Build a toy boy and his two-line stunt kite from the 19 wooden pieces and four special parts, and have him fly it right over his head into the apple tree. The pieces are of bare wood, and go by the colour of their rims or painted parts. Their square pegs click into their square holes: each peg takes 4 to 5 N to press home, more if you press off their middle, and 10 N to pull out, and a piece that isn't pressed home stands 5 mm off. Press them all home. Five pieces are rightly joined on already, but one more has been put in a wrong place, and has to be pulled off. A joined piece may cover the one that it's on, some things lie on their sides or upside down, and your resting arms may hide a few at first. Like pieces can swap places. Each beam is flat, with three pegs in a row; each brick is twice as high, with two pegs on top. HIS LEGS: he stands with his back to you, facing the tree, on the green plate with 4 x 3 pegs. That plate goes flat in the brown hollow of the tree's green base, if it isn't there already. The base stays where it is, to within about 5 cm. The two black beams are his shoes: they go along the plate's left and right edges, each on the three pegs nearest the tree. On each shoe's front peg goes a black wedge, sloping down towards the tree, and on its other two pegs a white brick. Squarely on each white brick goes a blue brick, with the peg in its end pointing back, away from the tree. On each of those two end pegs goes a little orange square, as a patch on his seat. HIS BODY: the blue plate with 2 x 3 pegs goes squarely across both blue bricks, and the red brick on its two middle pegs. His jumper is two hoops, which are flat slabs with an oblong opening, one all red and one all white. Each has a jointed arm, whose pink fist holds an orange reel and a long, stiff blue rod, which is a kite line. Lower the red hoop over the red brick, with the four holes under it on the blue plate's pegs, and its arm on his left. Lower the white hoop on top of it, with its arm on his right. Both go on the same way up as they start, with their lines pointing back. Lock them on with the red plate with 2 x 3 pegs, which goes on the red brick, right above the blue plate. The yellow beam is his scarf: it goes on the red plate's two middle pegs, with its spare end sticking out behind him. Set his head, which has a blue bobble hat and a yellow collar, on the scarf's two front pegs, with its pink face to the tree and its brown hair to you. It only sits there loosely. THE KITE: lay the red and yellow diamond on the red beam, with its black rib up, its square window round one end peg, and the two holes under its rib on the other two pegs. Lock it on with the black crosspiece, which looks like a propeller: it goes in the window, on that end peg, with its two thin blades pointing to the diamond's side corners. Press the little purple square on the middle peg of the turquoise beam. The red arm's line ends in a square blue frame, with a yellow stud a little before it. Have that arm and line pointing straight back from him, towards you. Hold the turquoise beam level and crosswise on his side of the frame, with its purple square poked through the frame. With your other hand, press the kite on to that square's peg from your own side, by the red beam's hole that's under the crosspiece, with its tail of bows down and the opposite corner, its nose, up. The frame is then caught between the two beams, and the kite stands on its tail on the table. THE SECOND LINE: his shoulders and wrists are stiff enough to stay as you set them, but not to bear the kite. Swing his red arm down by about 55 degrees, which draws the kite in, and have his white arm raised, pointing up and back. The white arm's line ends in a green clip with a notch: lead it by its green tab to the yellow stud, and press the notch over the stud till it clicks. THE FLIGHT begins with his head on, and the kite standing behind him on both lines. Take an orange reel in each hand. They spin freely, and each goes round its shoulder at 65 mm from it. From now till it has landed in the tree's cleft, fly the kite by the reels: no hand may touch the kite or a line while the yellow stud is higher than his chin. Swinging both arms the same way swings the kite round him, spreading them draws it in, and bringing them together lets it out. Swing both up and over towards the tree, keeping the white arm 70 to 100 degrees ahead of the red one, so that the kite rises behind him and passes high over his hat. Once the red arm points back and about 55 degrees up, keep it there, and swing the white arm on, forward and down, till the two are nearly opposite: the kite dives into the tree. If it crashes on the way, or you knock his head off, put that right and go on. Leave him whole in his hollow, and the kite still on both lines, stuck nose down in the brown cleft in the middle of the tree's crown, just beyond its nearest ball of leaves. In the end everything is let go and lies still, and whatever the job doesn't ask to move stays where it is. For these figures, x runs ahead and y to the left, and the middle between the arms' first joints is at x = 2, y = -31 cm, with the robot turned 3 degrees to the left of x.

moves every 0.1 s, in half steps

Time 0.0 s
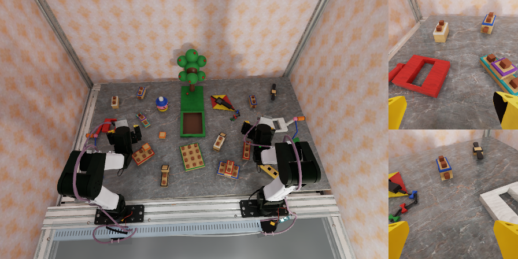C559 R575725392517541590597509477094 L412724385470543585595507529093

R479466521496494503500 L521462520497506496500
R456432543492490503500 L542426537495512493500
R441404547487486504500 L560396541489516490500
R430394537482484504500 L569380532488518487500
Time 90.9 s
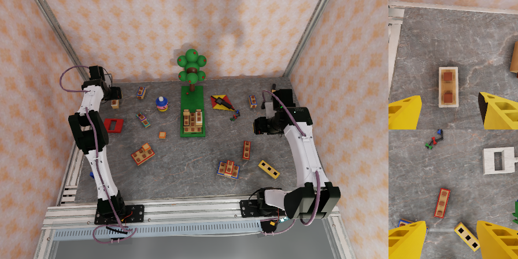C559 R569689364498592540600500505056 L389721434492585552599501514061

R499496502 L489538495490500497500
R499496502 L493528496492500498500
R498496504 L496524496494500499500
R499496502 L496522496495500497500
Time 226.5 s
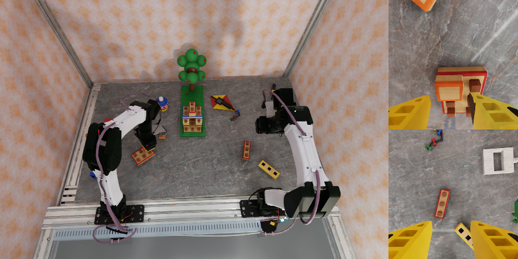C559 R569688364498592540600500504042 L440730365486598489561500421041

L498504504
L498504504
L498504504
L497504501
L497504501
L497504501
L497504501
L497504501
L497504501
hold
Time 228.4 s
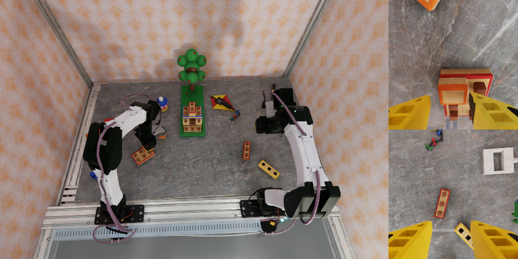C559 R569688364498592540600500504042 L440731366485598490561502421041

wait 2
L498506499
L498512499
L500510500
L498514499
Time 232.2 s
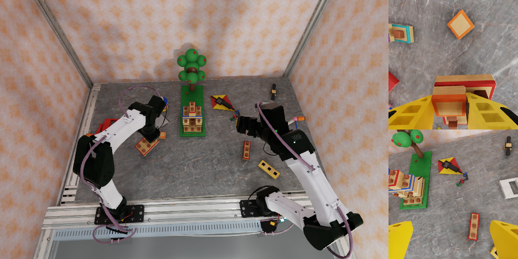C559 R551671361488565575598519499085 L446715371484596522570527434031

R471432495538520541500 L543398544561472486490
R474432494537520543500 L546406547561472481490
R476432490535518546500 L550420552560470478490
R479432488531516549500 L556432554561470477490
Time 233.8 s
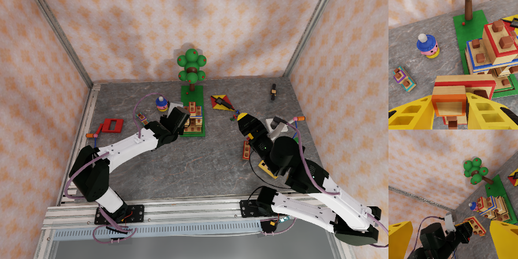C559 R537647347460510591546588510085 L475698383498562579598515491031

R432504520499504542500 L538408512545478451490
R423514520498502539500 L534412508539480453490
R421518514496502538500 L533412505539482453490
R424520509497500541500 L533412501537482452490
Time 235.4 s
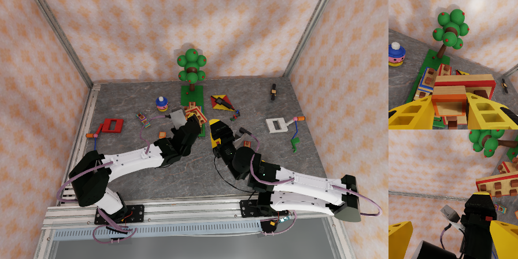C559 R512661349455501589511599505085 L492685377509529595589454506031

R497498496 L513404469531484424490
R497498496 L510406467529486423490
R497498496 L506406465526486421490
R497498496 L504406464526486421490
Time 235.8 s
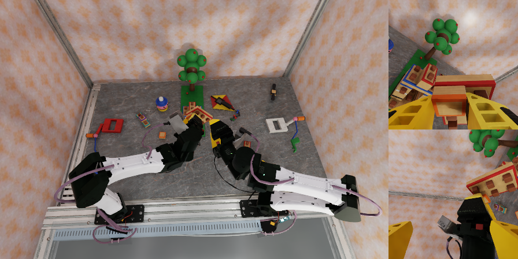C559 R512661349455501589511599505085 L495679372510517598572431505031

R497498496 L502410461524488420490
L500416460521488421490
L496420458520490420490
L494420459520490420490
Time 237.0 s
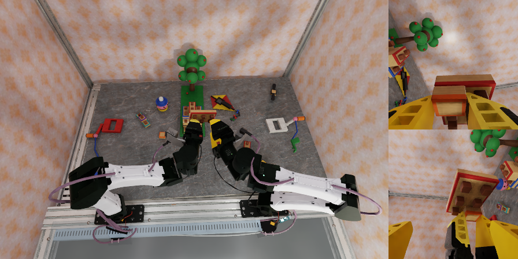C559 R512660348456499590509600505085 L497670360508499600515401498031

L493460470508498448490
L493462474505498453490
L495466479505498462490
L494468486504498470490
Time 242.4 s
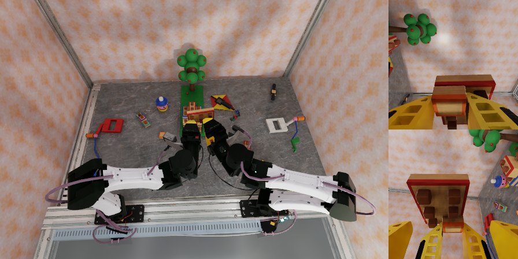C559 R507664352452501588512599505085 L497665356506494600493400495031

R505482507506502505500
R505482507506502505500
R505482507505502507500
R505484507504502506500
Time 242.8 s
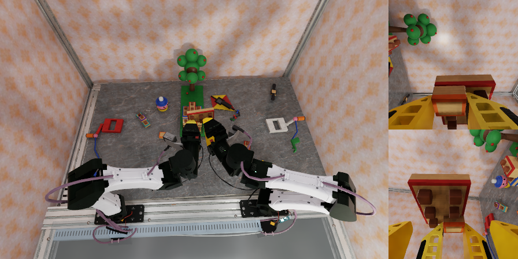C559 R507663352452501588512599505085 L497665356506494600493400495031

R505484507504502506500
R505484507504502506500
R505484507504502506500
R505484507504502506500
R505484507504502506500
R504484506504502504500
R503488504
R499490502
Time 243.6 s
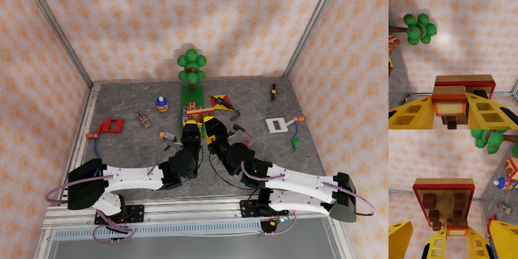C559 R507662353453499588510599506085 L497665356506494600493400495031

R500494500
R500496500
R500496500
R500496500
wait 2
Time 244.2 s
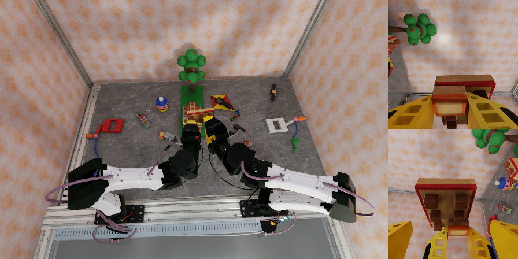C559 R507662353453499588510599507085 L497665356506494600493400495031

R497496510
R494496517
R490494524497500501500
R488488523
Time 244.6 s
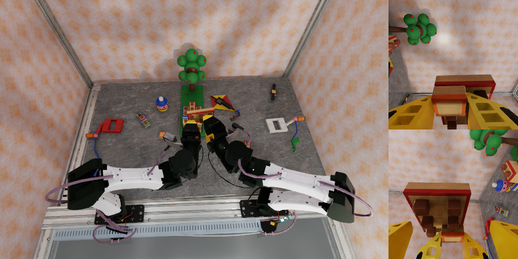C559 R507664356454500589513599506085 L497665356506494600493400495031

R488478521499496506500
R488472519498496508500
R490472515498496508500
R488474514498498508500
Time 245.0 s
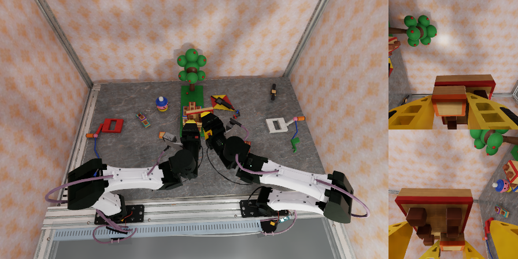C559 R505663358453501588513599506085 L496665356505495600493400495031

R492476516498500508500
R492476521498500508500 L504502500
R496476516498500508500 L507502499
R499476511498502508500 L508502497
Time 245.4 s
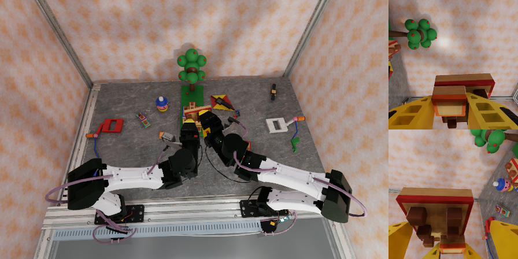C559 R504663360452502588513599505085 L495665357502495600492400495031

R501476507500502509500 L512502495502506501490
R503476508500502509500 L512502495502506501490
R503476508500502509500 L512502495502506501490
R503476508500504509500 L512502495502506501490
R503476508500504509500 L512502495502506501490
R503476508500504509500 L512502495501506503490
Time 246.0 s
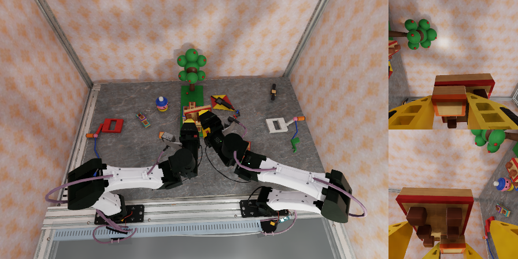C559 R504663360451502587513599505085 L495665357502495600492400495031

R503478508498504508500 L512502495501506503490
R503478508498504508500 L512504495501506503490
R503478508498504508500 L512504495501506503490
R503480508498504508500 L512504495501506503490
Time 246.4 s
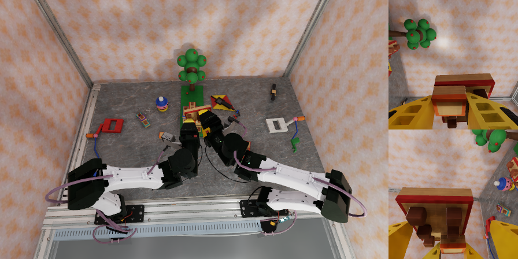C559 R503663360451501587513599506085 L495665357502494600491401495031

R504480509499504506500 L512506495500506504490
R505484507499504506500 L513508496500506504490
R507486508499504506500 L513508496499506506490
R507486508499504506500 L513508496499506506490
R507486508499504506500 L513508496499506506490
R507486508499504506500 L513508496499506506490
R507486508499504506500 L513508496499506506490
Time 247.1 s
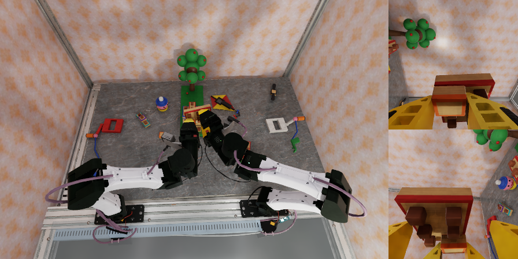C559 R503662360451501587512599506085 L495664357502494600490401494030

R507486508500506504500 L513508496499506506490
R507486508500506504500 L513508496499506506490
R507486508500506504500 L513508496499506506490
R507486508500506504500 L513508496499506506490
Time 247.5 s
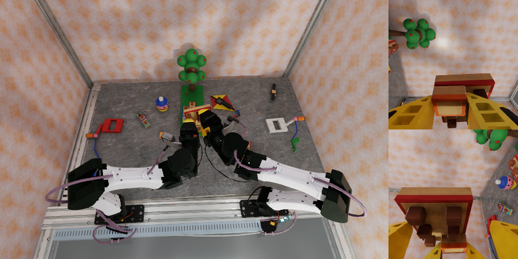C559 R503662360450501587512599505085 L494664357502494600490401494030

R507486508500506504500 L512508495499506506490
R507486508500506504500 L513508496499506506490
R507486508500506504500 L513508496499506506490
R507486508500506504500 L513508496499506506490
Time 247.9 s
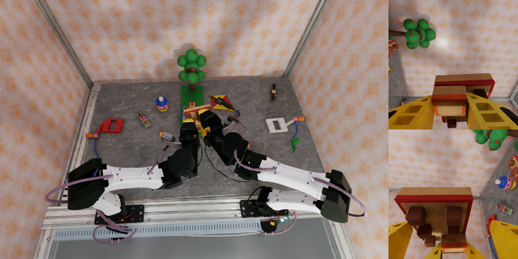C559 R503662360450502587512599505085 L494664357502494600490401494030

R507486508500506504500 L513508496499506506490
R507486508500506504500 L513508496499506506490
R507486508502506505500 L513508496499506506490
R507486508502506505500 L513508496499506506490
R507486508503506504500 L513508496499506506490
R507486508502506505500 L513508496499506506490
R507486508502506505500 L513508496499506506490
R507486508502506505500 L512508495499506506490
R507486508503506504500 L512508495499506506490
R507486508503506504500 L511508496499506506490
R508486506503506504500 L511508496500506504490
R508486506502506505500 L511508496500506504490
R508486506502506505500 L511508496500506504490
R507486508502506505500 L511508496499506506490
R508486506503506504500 L511508496499506506490
R508486506503506504500 L511508496499506506490
R507486508503506504500 L511508496500506504490
R508486506502506505500 L511508496500506504490
R508486506502506505500 L511506496500506504490
R508486506502506505500 L511508496499506506490
R508486506503506504500 L511508496499506506490
R508486506503506504500 L511508496500506504490
R513486496503506504500 L511506496500506504490
R518486487502506505500 L511506496500506504490
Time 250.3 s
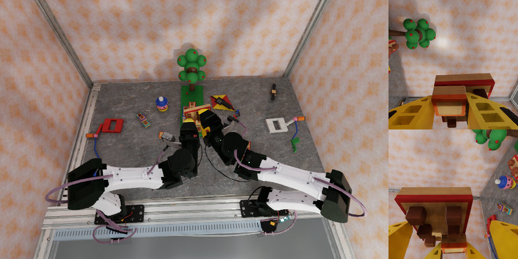C559 R503662360451502587512599504085 L495664357502494600490401494030

R523486476502506505500 L511508496500506504490
R526488466502506505500 L511508496500506504490
R521494470 L500508500
R514508467 L477508515497488501490
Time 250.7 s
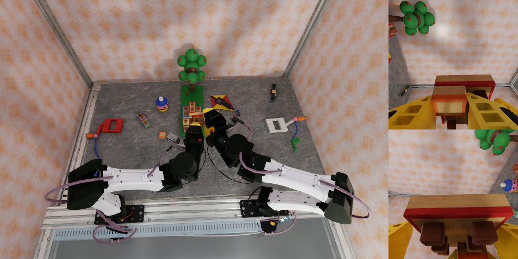C559 R506658358454498589507600506085 L501664353514493599492400494030

R512520468 L465506521498482499490
R511524465499496493500 L462506522499480497490
R506526470499496493500 L460504522497478496490
R506526470499496493500 L460504522497478496490
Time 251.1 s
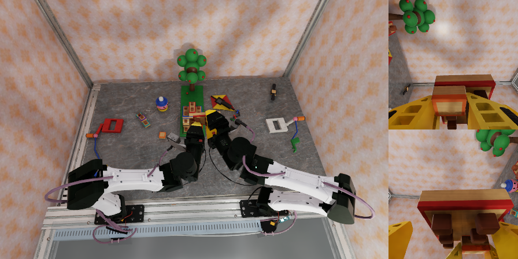C559 R508657356455497589506600506085 L502665353516494599494400495030

R504526469500496491500 L457504523498476495490
R508524466500496491500 L457504523498476495490
R508524466500496491500 L457502523498476495490
R506524474500496491500 L457502523498476495490
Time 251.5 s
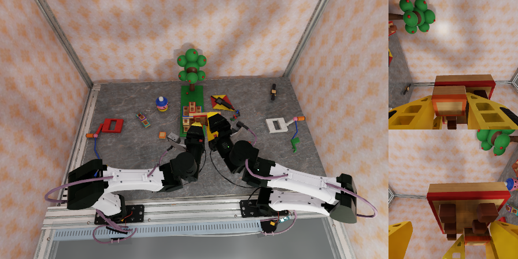C559 R509656353455495589503600507085 L502665353516494599494400495030

R504530479499496488500 L457502523498476495490
R499536484498496486500 L457502523498476495490
R496534485498496486500 L457504523498476495490
R496534485498496486500 L462502519498478495490
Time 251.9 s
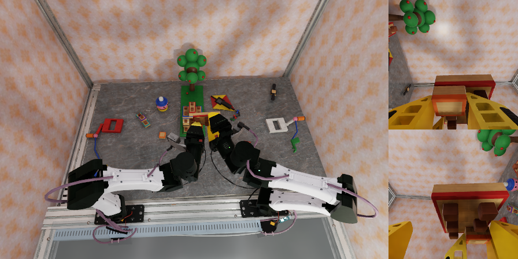C559 R510656353456495590503600507085 L501665353515494599494400495030

R497534483498494486500 L465502516498480495490
R497534483498494486500 L468502515498482495490
R495534484498494486500 L470502516498484495490
R495534484498494486500 L471500514498484495490
R495536484498494486500 L471502514498484495490
R495536484498494486500 L471502514498484495490
R495534484498494486500 L471502514498484495490
R495536484498494486500 L471502514498484495490
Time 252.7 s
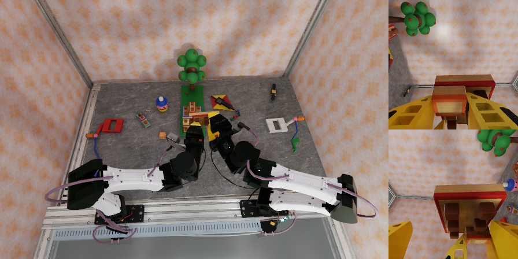C559 R510656353456495590503600507085 L500665354513494599495400495030

R495534484498494486500 L471502514498484495490
R495536484498494486500 L474500512500486496490
R495536484498494486500 L483500507500490496490
R495534484498494486500 L490500502500496496490
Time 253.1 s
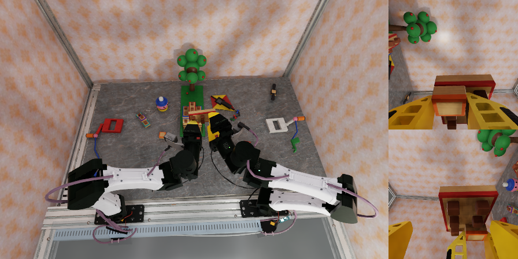C559 R510656353456495590503600507085 L498665355508495600495400495030

R495536484498494486500 L495498502
R495534484498494486500 L496498500
R495534484498494486500 L496498500
R495534484498494486500 L496498500
R495536484498494486500 L496498500
R495534484498494486500 L496498500
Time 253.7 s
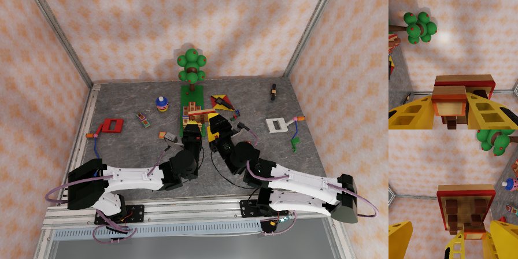C559 R510657352455496589504600507085 L498665355508495600494400495030

R497530487498496486500 L496498500
R497524487499496488500
R499522488499496488500
R499522488498496490500
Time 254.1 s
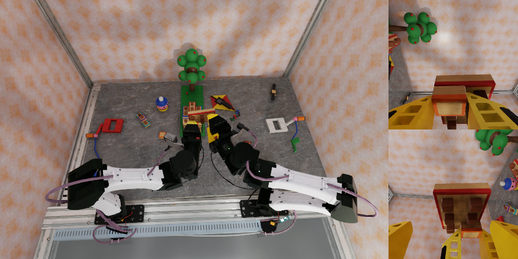C559 R510657352455496589505600507085 L497666355507495600494400495030

R499522488498496490500
R498522490500496491500
R498522490500496491500
R496522489500496491500
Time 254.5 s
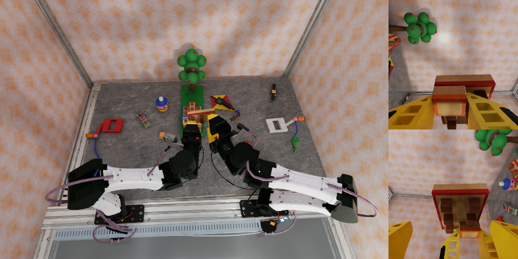C559 R510658352455497589505600506085 L497666355507495600493400495030

R498518490500496491500
R498518490500496491500
R498518490500496491500
R498518490500496491500
R498518490500496491500
R496518489499496493500
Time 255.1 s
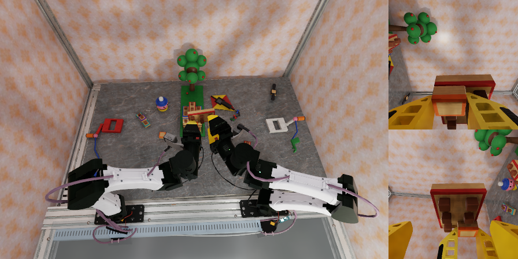C559 R510658352455497589507600507085 L497666355507495600493400495030

R496514494498498495500
R497508496
R499506497
R499504497
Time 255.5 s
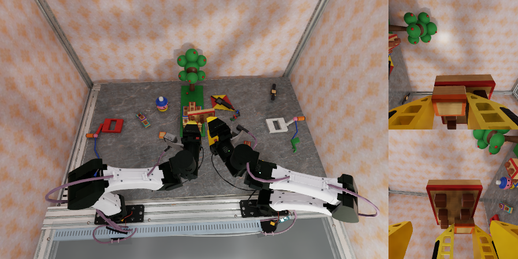C559 R509660351453498588508599506085 L497666355507495600493400495030

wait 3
R497504510
R494504517
R488504523
R484502528
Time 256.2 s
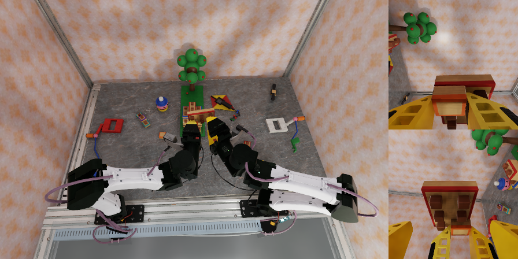C559 R509661351454499589510599506085 L497665355507494600493400495031

R483496530
R479486528502494505500
R480476526504494511500
R481468524504494513500
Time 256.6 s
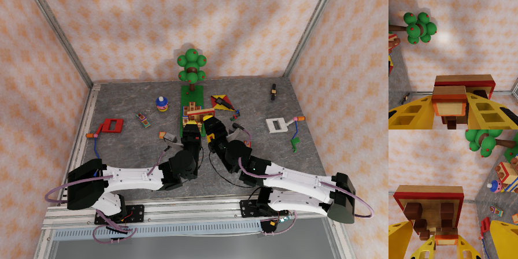C559 R508666356455504589515599503085 L497665356507495600493400495031

R481464520506494514500
R483460521505496516500
R483460521505496516500 L505500498
R484462523504496513500 L508500497
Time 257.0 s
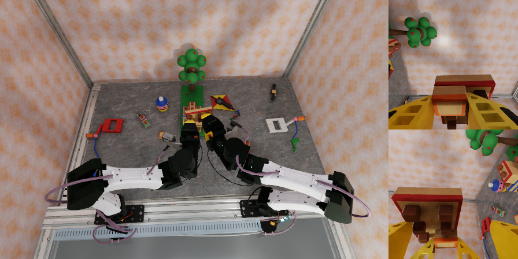C559 R506665358454504589515599504085 L495665357504495600493400495031

R486462520504496513500 L508502497
R488464514504496513500 L511500496
R489464508504496513500 L512500495
R489466508504498513500 L512500495
